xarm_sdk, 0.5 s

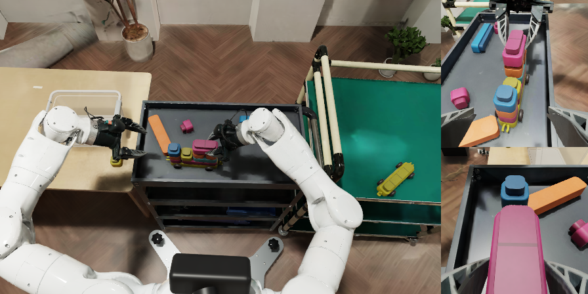R 504 29 219, 3 70 -71, 100 -2 2, 42. L 470 243 298, 16 -77 -62, -98 -17 -4, 67. Camera 8 -3 1199, 45 0 -89, 4 -100 3
right.set_servo_cartesian([504.1, 29.4, 219.1, 178.1, -44.7, 90.3])
right.set_gripper_position(474)
left.set_servo_cartesian([469.8, 243.5, 298.0, -176.5, -51.7, -82.9])
left.set_gripper_position(759)

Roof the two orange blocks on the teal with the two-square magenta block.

right.set_servo_cartesian([503.4, 29.5, 207.5, 178.1, -44.6, 90.3])
right.set_gripper_position(0)
left.set_servo_cartesian([469.8, 243.7, 297.7, -176.5, -51.7, -82.9])
left.set_gripper_position(772)
